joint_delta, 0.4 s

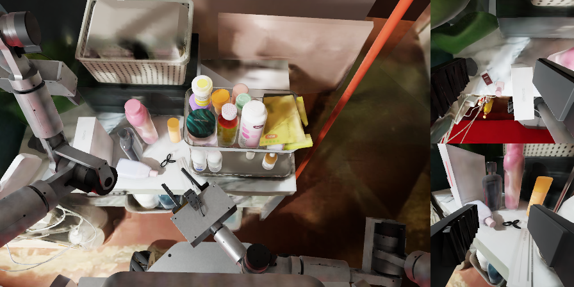R joints 124 -105 -149 -80 -52 45 75, 261 107 90, 73 65 -22, 66 -75 0, 55. L joints 19 107 -114 -100 36 141 10, 427 386 238, 18 5 -98, -1 -100 -5, 72. Camera 35 0 933, 37 1 -93, 2 -100 0

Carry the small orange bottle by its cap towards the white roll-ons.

R500500500500500500500501 L533537634546279435573500
